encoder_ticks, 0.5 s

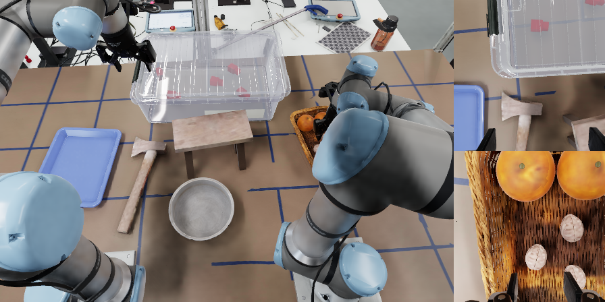R joints 65 -85 118 -118 -88 -32, 464 -429 106, -5 7 -100, 12 -99 -8, 49. L joints -94 -96 -81 -85 89 1, 564 195 368, 15 -3 -99, -9 -100 2, 88. Camera -82 -43 935, 52 -3 -85, -6 -100 -1
2792,1083,3388,702,1047,1685,49,979,953,1130,1076,3057,2055,88

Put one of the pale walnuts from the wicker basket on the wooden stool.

2830,1192,3387,659,994,1892,48,979,953,1130,1076,3057,2055,88
